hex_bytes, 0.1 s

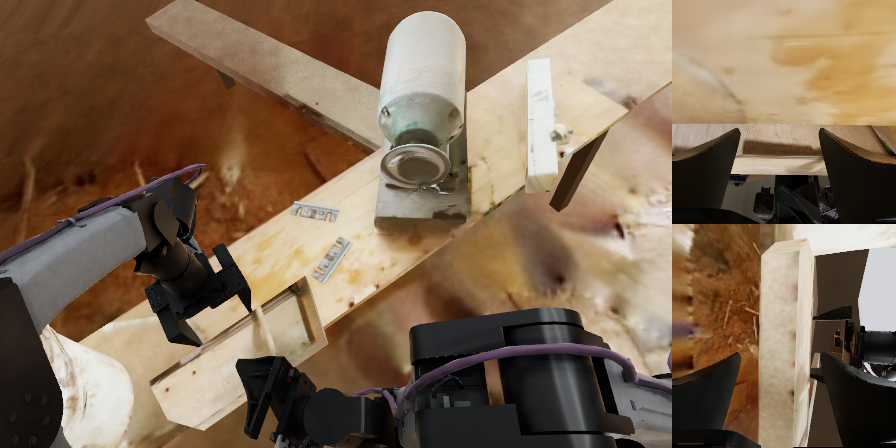R -216 651 127, -95 25 18, -20 -95 26, 86. L -277 646 217, 5 99 -9, 83 1 56, 85. Camera 670, -13 85 51, 99 15 0

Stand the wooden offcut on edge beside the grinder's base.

8008008008008008000007F18007FE800800800043
